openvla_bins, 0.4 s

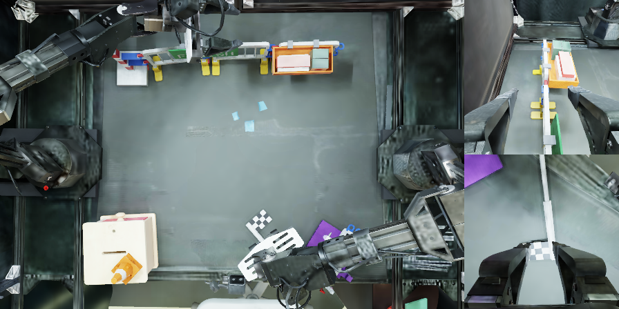R 87 219 780, 6 6 100, -83 55 2, 26. L 8 -267 652, 96 -5 27, 7 100 -5, 56. Camera 853, -3 -2 -100

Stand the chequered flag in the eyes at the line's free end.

127 137 131 131 123 112 103 128 128 128 128 128 128 230
